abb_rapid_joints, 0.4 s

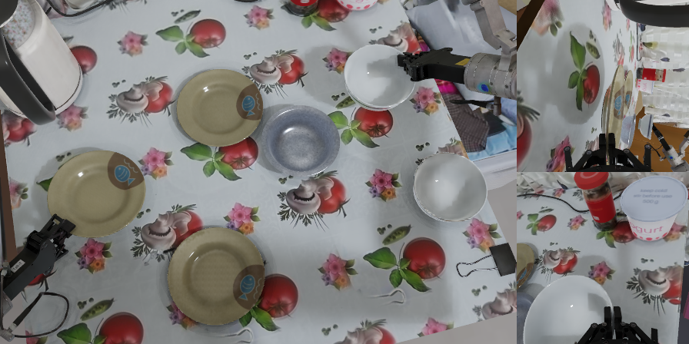R joints 17 14 15 -82 -12 50 55, 547 -306 104, 67 40 -63, 33 -91 -24, 3. L joints 17 37 -13 -87 -113 56 3, 408 290 64, 64 -66 -39, 28 -28 92, 3. Camera 133 52 878, 34 -9 -94, -24 -97 0
T_ROB_R: MoveAbsJ [16.5,14.5,15.5,-82.2,-12.3,50.0,55.3], vmax, fine, tool0;
T_ROB_R: g_MoveTo 3.4;
T_ROB_L: MoveAbsJ [16.6,36.5,-13.0,-87.2,-112.9,55.8,3.2], vmax, fine, tool0;
T_ROB_L: g_MoveTo 2.7;

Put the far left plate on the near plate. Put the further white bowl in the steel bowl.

T_ROB_R: MoveAbsJ [15.6,13.3,15.7,-84.3,-12.6,51.1,54.1], vmax, fine, tool0;
T_ROB_R: g_MoveTo 0.0;
T_ROB_L: MoveAbsJ [17.5,36.4,-13.0,-88.2,-112.7,55.8,2.8], vmax, fine, tool0;
T_ROB_L: g_MoveTo 0.0;
